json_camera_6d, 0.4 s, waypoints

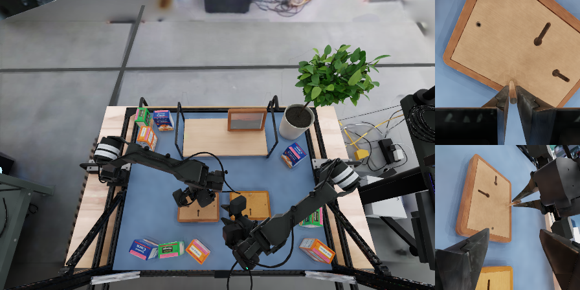R 24 254 764, -68 -21 70, -2 -95 -30, 52. L -81 207 856, 0 53 85, -86 43 -27, 7. Camera 920, 0 -41 -91
{"right": {"position": [0.024, 0.254, 0.764], "rotation": [-0.736, 0.215, -0.642, -0.016, -0.954, -0.301], "gripper": 0.052}, "left": {"position": [-0.081, 0.207, 0.856], "rotation": [0.512, 0.727, -0.458, -0.859, 0.433, -0.275], "gripper": 0.007}}

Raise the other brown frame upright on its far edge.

{"right": {"position": [0.024, 0.254, 0.763], "rotation": [-0.735, 0.215, -0.643, -0.016, -0.954, -0.301], "gripper": 0.054}, "left": {"position": [-0.080, 0.184, 0.868], "rotation": [0.513, 0.444, -0.735, -0.858, 0.269, -0.437], "gripper": 0.000}}
